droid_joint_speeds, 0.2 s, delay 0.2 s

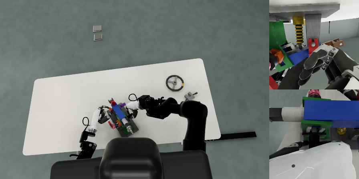R joints 86 -14 -20 81 -47 12 -13, 349 -4 104, -50 41 -77, 84 46 -30, 21, tips -36 125 220, -31 162 204, -40 120 159, -60 125 150, -80 130 142. L joints 9 10 -63 -91 97 15 -2, 398 117 109, 46 -89 -1, 89 46 4, 21, tips 36 126 222, 32 164 207, 41 123 159, 61 128 151, 82 135 145. Camera 22 -29 1224, 41 -1 -91, -6 -100 -2

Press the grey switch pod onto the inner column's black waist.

[0.00, 0.00, 0.00, 0.00, 0.00, 0.00, 0.00, 1.00, 0.000, 0.000, 0.000, 0.000, 0.000, 0.000, 0.000, 0.000, 0.000, 0.000, 0.000, 0.000, 0.000, 0.000, 0.000, -0.01, 0.01, -0.01, 0.01, 0.00, -0.02, -0.02, 0.53, 0.000, 0.000, 0.000, -0.001, 0.005, 0.000, 0.000, 0.000, 0.000, 0.000, 0.000, 0.000, 0.000, 0.000, 0.000]
